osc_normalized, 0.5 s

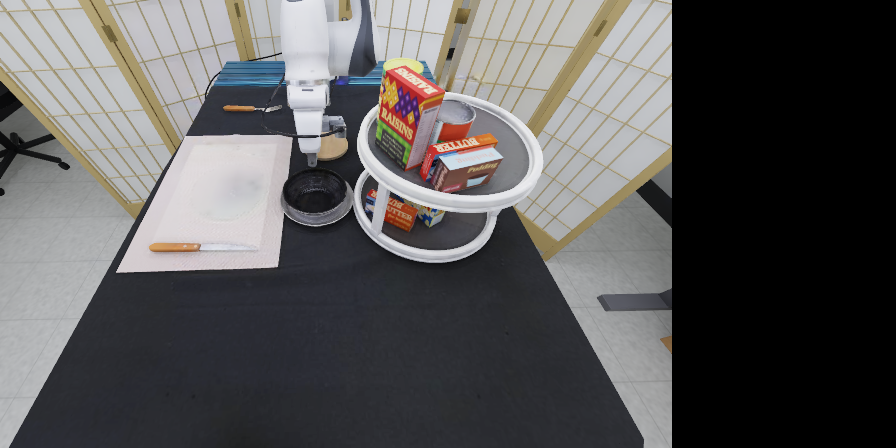R 550 -4 70, 39 2 -92, 92 3 39, 30. Camera 1039 40 459, -61 1 -79, 2 100 0

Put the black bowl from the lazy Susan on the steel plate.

[-0.079, -0.112, 0.441, -0.001, 0.003, -0.002, -1.00]
